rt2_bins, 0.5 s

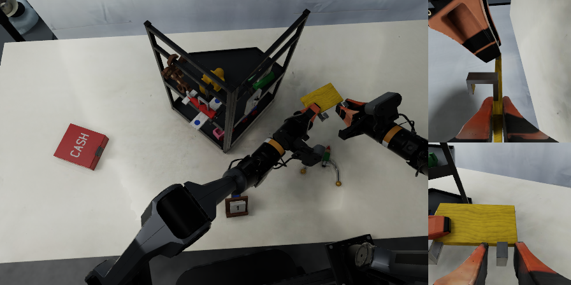R 380 -300 153, 77 43 -46, 43 -89 -12, 28. L 378 -220 151, 65 -75 -10, 0 13 -99, 8. Camera 73 59 874, 31 -2 -95, -8 -100 -1

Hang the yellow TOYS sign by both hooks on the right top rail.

0 117 122 134 128 128 128 178 128 128 127 129 129 128 255
